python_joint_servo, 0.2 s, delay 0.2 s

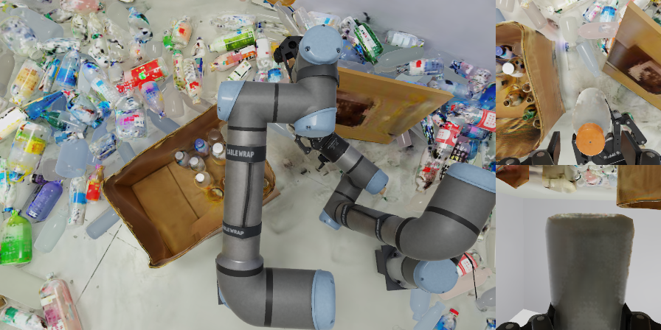R joints -37 -117 -129 69 83 175, 504 85 484, 70 72 4, -71 70 -7, 55. L joints -98 -99 -63 -108 90 -29, 513 102 627, 0 0 -100, 36 -93 0, 61. Camera 211 261 1550, 15 -1 -99, -8 -100 0
right.servo_j([-0.648, -2.048, -2.246, 1.196, 1.444, 3.061])
right.gripper.move(0.055)
left.servo_j([-1.704, -1.719, -1.104, -1.888, 1.569, -0.507])
left.gripper.move(0.061)

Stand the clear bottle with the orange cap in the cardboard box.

right.servo_j([-0.639, -2.045, -2.180, 1.192, 1.428, 3.120])
right.gripper.move(0.015)
left.servo_j([-1.706, -1.721, -1.103, -1.888, 1.568, -0.509])
left.gripper.move(0.062)
